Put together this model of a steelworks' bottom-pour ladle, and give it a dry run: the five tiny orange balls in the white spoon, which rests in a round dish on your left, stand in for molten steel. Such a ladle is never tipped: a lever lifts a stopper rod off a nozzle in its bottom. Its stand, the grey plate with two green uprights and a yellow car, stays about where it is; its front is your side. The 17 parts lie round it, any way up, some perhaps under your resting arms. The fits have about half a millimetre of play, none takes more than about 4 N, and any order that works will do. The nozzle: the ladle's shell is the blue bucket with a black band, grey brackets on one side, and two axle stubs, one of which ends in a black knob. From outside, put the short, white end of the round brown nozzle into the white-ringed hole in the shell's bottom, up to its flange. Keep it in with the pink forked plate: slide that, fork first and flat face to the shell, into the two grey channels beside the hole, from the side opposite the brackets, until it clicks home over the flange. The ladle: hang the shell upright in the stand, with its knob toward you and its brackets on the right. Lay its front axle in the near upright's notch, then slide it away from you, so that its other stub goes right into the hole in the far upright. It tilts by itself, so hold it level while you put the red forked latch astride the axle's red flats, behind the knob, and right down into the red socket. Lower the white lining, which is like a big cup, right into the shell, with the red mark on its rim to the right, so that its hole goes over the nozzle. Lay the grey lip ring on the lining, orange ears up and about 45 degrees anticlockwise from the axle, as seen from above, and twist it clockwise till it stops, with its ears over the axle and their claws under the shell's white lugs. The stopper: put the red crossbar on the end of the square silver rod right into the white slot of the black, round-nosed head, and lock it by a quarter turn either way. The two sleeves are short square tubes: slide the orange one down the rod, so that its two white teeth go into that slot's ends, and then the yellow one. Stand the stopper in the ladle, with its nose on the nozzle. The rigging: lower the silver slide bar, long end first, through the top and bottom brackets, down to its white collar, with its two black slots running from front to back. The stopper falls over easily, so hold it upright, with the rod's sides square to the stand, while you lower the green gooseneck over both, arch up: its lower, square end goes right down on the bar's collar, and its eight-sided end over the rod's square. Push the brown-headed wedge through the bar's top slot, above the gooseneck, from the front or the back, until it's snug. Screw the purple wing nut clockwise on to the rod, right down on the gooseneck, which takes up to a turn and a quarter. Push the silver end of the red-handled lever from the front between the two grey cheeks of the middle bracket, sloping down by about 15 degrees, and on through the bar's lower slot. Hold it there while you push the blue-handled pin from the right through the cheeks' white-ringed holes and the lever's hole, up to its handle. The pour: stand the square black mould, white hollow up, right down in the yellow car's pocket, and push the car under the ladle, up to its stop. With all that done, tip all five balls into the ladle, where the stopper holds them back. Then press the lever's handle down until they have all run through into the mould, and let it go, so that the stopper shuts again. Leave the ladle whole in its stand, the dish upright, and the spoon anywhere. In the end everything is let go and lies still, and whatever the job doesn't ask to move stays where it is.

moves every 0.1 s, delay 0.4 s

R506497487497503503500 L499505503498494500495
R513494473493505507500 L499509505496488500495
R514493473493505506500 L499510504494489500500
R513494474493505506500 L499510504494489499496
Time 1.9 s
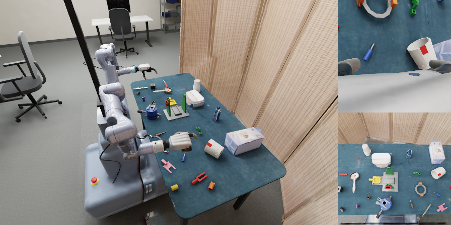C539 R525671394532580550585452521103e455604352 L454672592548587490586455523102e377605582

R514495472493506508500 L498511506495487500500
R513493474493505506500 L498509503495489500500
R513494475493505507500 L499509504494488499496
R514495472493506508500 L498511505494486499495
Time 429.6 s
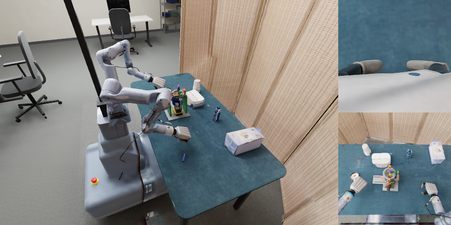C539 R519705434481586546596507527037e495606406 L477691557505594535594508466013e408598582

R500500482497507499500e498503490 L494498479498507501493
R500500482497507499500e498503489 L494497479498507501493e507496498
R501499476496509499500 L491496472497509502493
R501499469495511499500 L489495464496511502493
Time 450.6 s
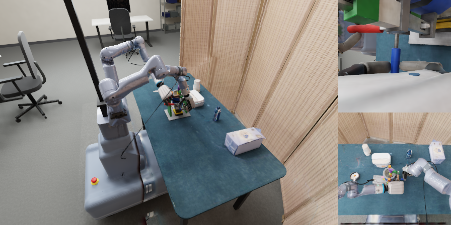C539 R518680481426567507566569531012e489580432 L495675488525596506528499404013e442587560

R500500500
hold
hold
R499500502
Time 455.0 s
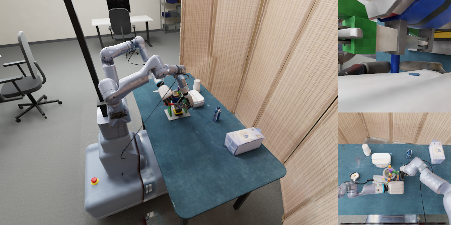C539 R517679486426567506565569531012e488582435 L495675488525597506529499404013e442586560

R500501497
hold
hold
R507494498 L498492500
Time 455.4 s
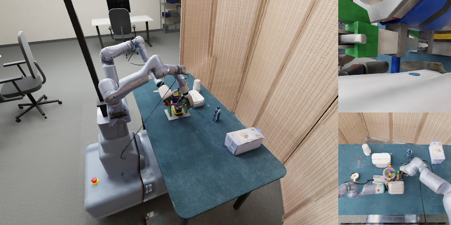C539 R517679486426567507565569531017e488582435 L496675488525597506529499404018e442586560

R513489498 L496484500
R520484497501505499508 L490476504500500498505
R523483493502508499508 L484473510500499498505
R518489491502510498514 L480485520499497498508
R512497491502512498512 L480497527500497497507
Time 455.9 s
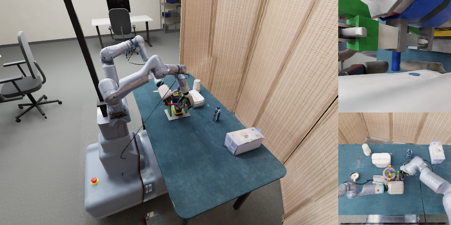C539 R519678485426567505565569531017e488582435 L495673488524597507529499404018e440585561

R507501490501512498507 L478504531500496498505
R506500492501507498500 L487501518
R506500493501506498513 L489504518499498499507
R508500492502511498513 L488505525500498497507
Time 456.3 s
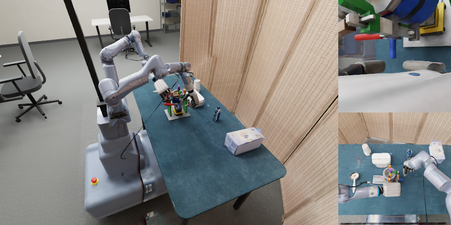C539 R526673483429568516570567524028e488581434 L489666494528596508531498405023e434578566

R510500489501512498507 L485509533501497497505
R507500493501506498500 L490504519
R506501493501506498513 L493506519501498498508
R507500492502510498513 L492509526501498497508
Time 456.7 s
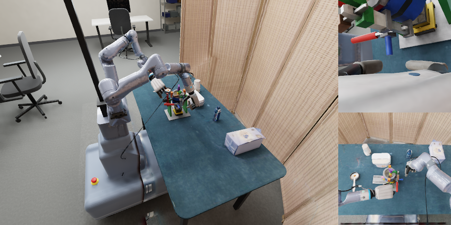C539 R528673481433569527574565516037e488579431 L483667503530595509535498406026e427578571

R509500489501512498507 L490513534502497498505
R506500493500507498500 L494507521e496503503
R505500493501507498509 L494507520501498498507
R507500493502510498509 L493509526501498496507
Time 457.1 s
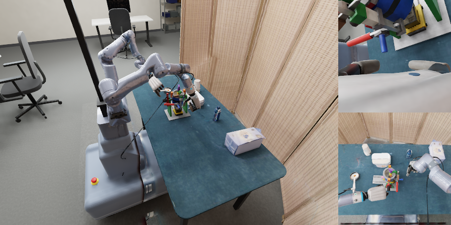C539 R531673478440570539578563506048e488577429 L477671515533594512538498408032e421580575

R509500489501511497506 L490514533501497497505
R506500493501507498500 L494508519
R505500493501506498500e502500495 L494508519501499498507
R508500493502510498500 L493510525501499497507
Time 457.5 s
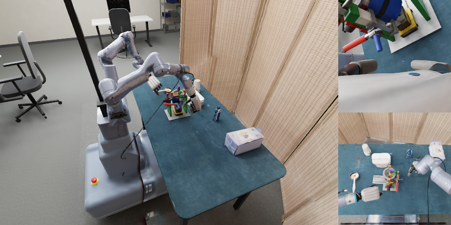C539 R533673475447571547579561498053e488575428 L475674524536592514541499409035e418582577

R508500489501511498500 L490515533502497497505
R505499494501507499500 L494508519
R505500493500507498500 L494509519501499498500
R507500492501511498500 L494511525501499497500
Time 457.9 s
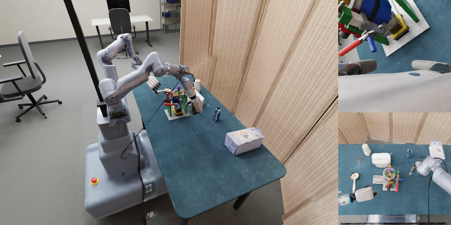C539 R536673472456571555580559488054e488574427 L472678534538591517543499410039e414586580

R508500489501511498500 L492516532502498498500
R506499493501507498500 L495509518
R502500497 L495509518501499498500
L495512525501498497500
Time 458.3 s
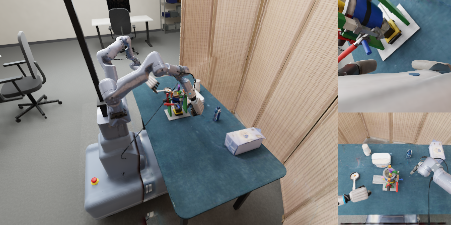C539 R538674470465570562579558478054e488574427 L469683544541589520546499411040e410591582

L493515530501498497500e496522500
L495509518e499516499
L497507514501499498500
L497507515
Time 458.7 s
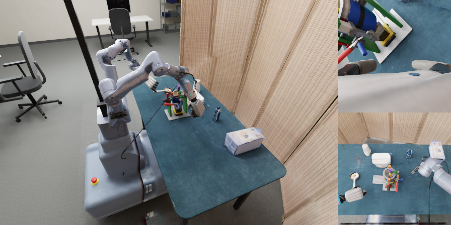C539 R540674468472570565578557473054e488573427 L467687555543587523548500412040e408597582

L497507515501499499500
L498505511
L497504508500499499500
L497503506
